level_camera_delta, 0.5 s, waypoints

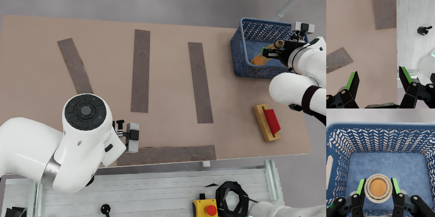R 592 739 529, -3 75 66, 100 -1 5, 52. L -53 750 131, 0 100 0, 7 0 -100, 81. Camera 857, 19 93 32, 98 -20 0

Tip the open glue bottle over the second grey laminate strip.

R500463499500500500460 L501499500500500499501
